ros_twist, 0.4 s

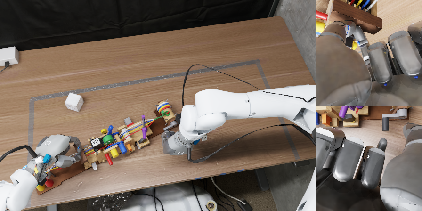R 432 -64 160, 81 5 -59, 50 -58 64, 32, tips -63 -142 233, -60 -183 233, -30 -145 134, -9 -147 131, 10 -153 122. L 435 283 123, 0 -38 -93, 100 1 0, 0, tips -53 164 216, -54 171 219, -30 153 127, -9 155 123, 10 160 115. Camera 47 80 1131, 46 -9 -88, -19 -98 0

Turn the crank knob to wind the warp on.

right_twist: {linear: {x: -0.002, y: 0.005, z: -0.043}, angular: {x: -0.44, y: -0.49, z: 0.31}}
right_gripper: {position: 0.035}
right_thumb: {thumb_x: 0.000, thumb_y: 0.000, thumb_z: 0.000}
right_index: {index_x: 0.000, index_y: 0.000, index_z: 0.000}
right_middle: {middle_x: 0.000, middle_y: 0.000, middle_z: 0.000}
right_ring: {ring_x: 0.000, ring_y: 0.000, ring_z: 0.000}
right_little: {little_x: 0.000, little_y: 0.000, little_z: 0.000}
left_twist: {linear: {x: 0.000, y: 0.000, z: 0.000}, angular: {x: 0.00, y: 0.00, z: 0.00}}
left_gripper: {position: 0.000}
left_thumb: {thumb_x: 0.000, thumb_y: 0.000, thumb_z: 0.000}
left_index: {index_x: 0.000, index_y: 0.000, index_z: 0.000}
left_middle: {middle_x: 0.000, middle_y: 0.000, middle_z: 0.000}
left_ring: {ring_x: 0.000, ring_y: 0.000, ring_z: 0.000}
left_little: {little_x: 0.000, little_y: 0.000, little_z: 0.000}
